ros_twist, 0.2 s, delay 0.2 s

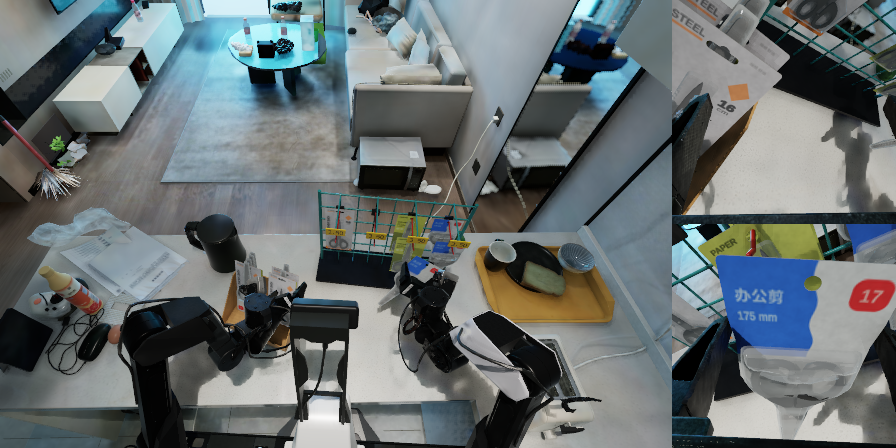R 407 -223 280, 95 -4 -29, -18 -88 -45, 83. L 363 120 234, 88 -27 -40, 2 -81 58, 100. Camera -43 -19 1051, 62 2 -79, 6 -100 1

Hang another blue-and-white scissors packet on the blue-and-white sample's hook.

right_twist: {linear: {x: 0.007, y: -0.084, z: 0.008}, angular: {x: -0.64, y: -0.07, z: 0.15}}
right_gripper: {position: 0.043}
left_twist: {linear: {x: -0.010, y: 0.034, z: -0.032}, angular: {x: 0.59, y: -0.19, z: -0.32}}
left_gripper: {position: 0.101}
